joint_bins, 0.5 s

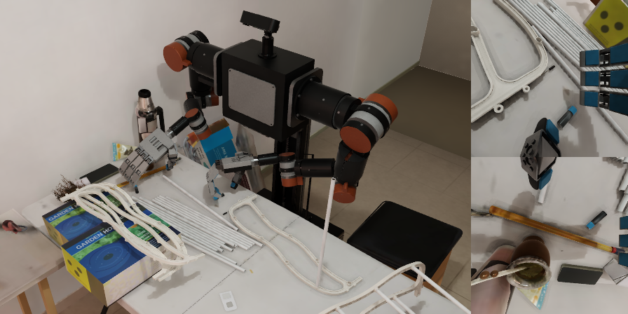R joints 83 -85 35 102 -68 -64 -136, 294 -369 75, -26 -43 -86, -84 54 -2, 139, tips -102 -35 149, -163 -199 128, -133 -217 126, -104 -235 124. L joints -70 -103 -25 69 -48 31 -92, 180 -46 64, 22 23 -95, 96 -23 17, 53, tips -102 61 138, -106 126 140, -80 143 138, -50 154 133. Camera 1417 1106 1380, -62 -55 -56, -67 75 0

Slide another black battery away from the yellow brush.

128 132 128 110 120 135 150 255 128 128 128 128 128 128 128 128 128 128 128 128 112 115 127 92 139 139 104 95 128 128 128 128 128 128 128 128 128 128 128 128
